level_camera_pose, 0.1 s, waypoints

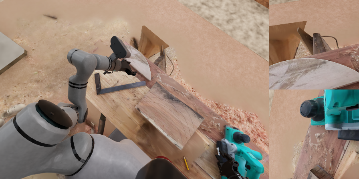R 395 572 -148, 9 77 64, -23 64 -74, 26. L -6 597 290, 50 81 31, 52 0 -85, 64. Camera 721, 2 96 27, 100 -2 0
R599643213509577564477564426026 L499649323550581531552500415064

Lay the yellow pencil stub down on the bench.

R595646211506578562462559429026
